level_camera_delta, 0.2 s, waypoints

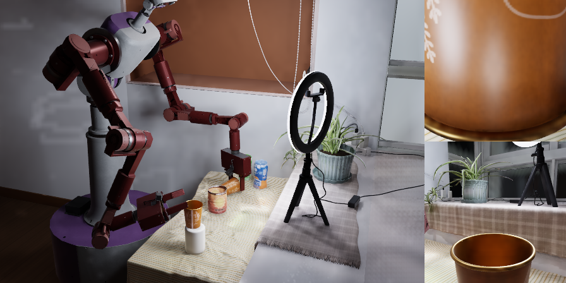R -105 744 1455, 94 -30 17, 18 0 -98, 92. L 113 919 1933, 6 100 -1, -59 4 81, 72. Camera 957, 0 34 94, 100 0 0

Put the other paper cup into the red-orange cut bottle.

R500500500500500500499 L499488499500500500498
